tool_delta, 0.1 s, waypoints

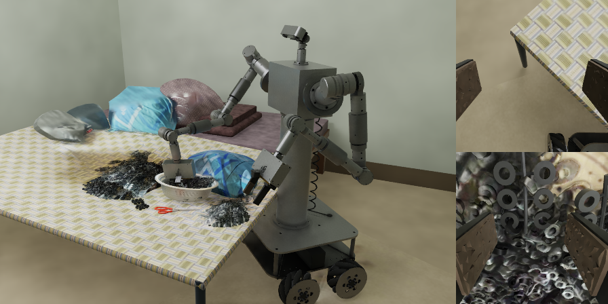R -222 864 1822, 13 98 13, -98 10 19, 52. L 86 632 1282, -53 82 -19, -35 -1 93, 78. Camera 902, 0 34 94, 100 0 0

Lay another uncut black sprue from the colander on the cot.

R500500505500501500499 L500501500500500500500
